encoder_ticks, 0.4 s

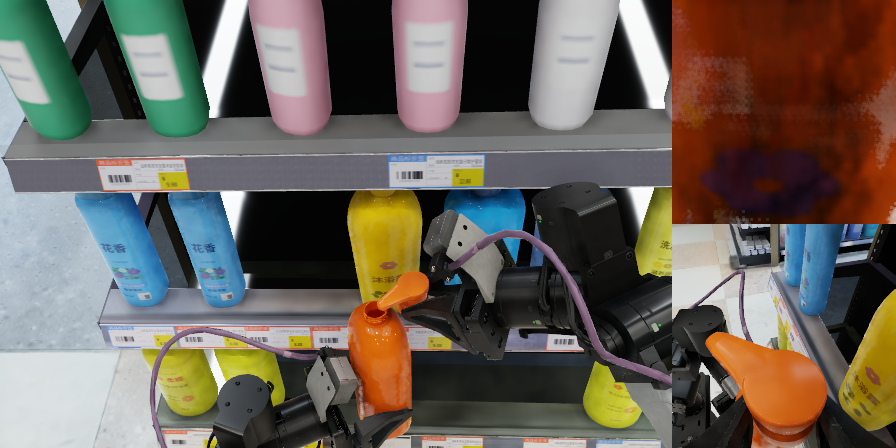R joints 29 72 104 -64 -40 -23, 196 3 461, 26 88 -41, 96 -27 2, 31. L joints -15 38 18 19 49 0, 205 43 266, 44 -90 -1, -90 -44 2, 79. Camera -246 5 1077, 66 11 -74, 7 -99 -8
2374,2863,3230,1318,1592,1788,31,1876,2475,2249,2259,2606,2048,79

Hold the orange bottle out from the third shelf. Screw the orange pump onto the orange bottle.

2410,2951,3281,1319,1561,1766,0,1876,2475,2249,2259,2606,2048,39
